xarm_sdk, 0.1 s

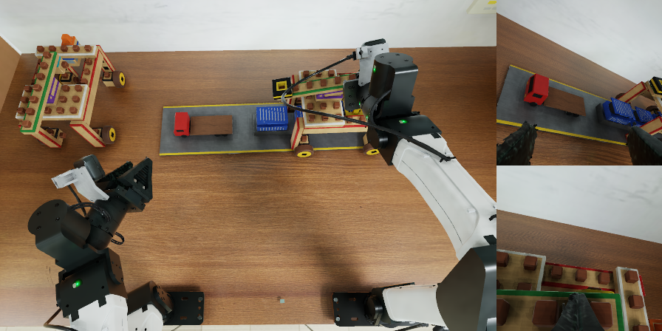R 487 -211 233, 87 -7 -49, 5 -97 23, 0. L 272 264 236, 93 -27 -25, -9 -83 55, 60. Camera 60 36 785, 36 1 -93, 0 -100 -1
right.set_servo_cartesian([487.5, -210.6, 233.1, 155.0, -57.3, 24.1])
right.set_gripper_position(0)
left.set_servo_cartesian([272.2, 264.5, 235.6, 114.3, -52.7, 54.4])
left.set_gripper_position(540)

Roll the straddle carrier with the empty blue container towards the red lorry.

right.set_servo_cartesian([487.3, -205.8, 237.8, 151.2, -56.3, 26.9])
left.set_servo_cartesian([272.3, 264.6, 235.9, 114.3, -52.7, 54.3])
left.set_gripper_position(545)
